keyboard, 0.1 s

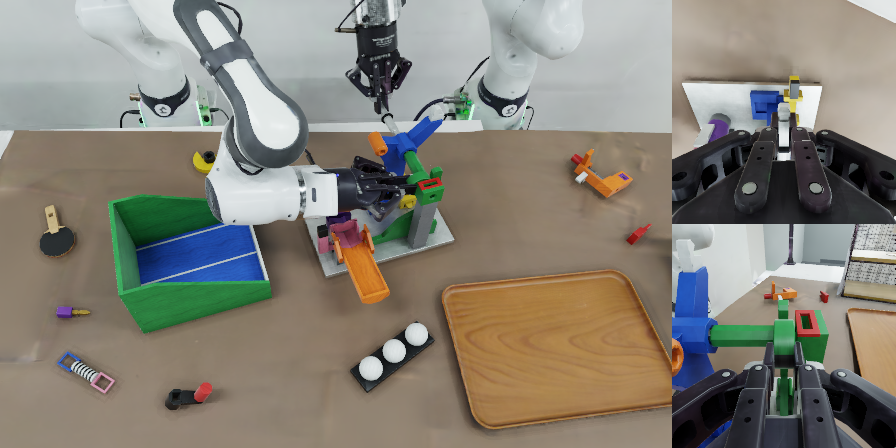R 141 721 597, 91 26 31, 32 0 -95, 18. L 107 718 797, 13 95 -30, 94 -2 35, 11. Camera 896, 2 82 58, 100 -2 0

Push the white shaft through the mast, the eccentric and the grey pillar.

R> x18 L> x11
